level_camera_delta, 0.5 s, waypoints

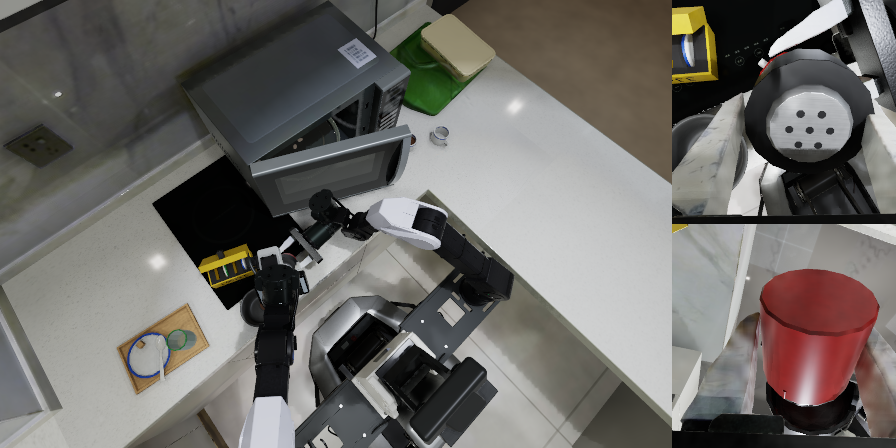R -127 812 188, -74 18 -65, 68 25 -69, 56. L -122 746 156, -10 73 68, 97 -8 23, 66. Camera 926, 0 94 34, 100 0 0

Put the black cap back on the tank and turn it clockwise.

R500500500500500500460 L496520508495499499459
